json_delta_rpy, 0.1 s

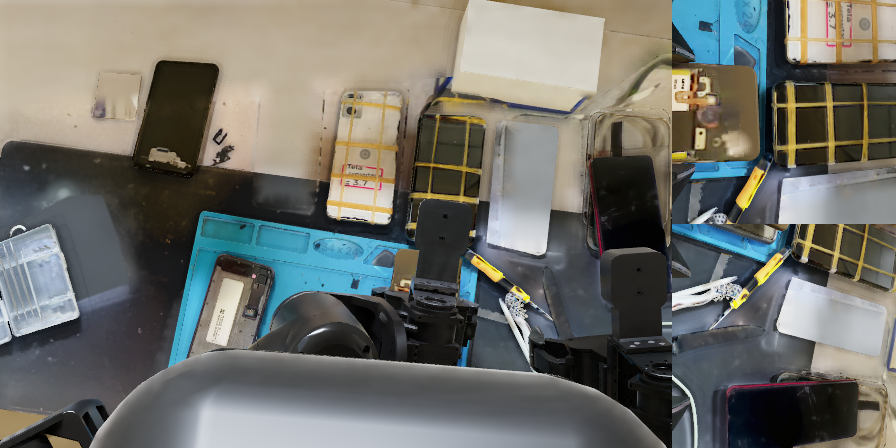R 218 -242 73, 36 6 -93, 17 -98 0, 86. L 236 -77 40, 28 -6 -96, -6 -100 5, 75. Camera 158 11 934, 17 2 -98, 10 -99 0

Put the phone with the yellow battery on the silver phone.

{"right": {"grip": 0.81}, "left": {"position": {"x": 1.3, "y": 1.9, "z": -6.1}, "rotation": {"roll": 0.1, "pitch": 0.0, "yaw": 0.4}, "grip": 0.56}}
